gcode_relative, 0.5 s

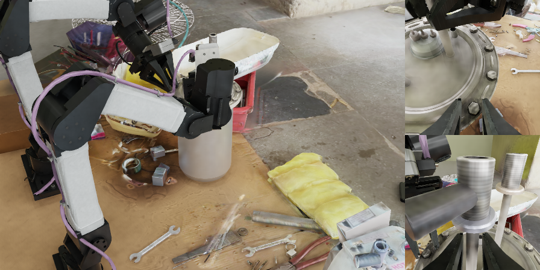R 358 29 298, 27 96 -5, 96 -27 4, 17. L 307 87 252, 28 -77 -57, -94 -34 0, 19. Camera -86 -905 859, 35 74 -58, 90 -44 0

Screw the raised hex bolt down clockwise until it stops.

T1 G91 G1 X0.0 Y0.0 Z0.0 A0.0 B0.0 C0.0 S0.0
T2 G91 G1 X-1.0 Y2.4 Z1.4 A-0.2 B-0.6 C19.5 S19.3
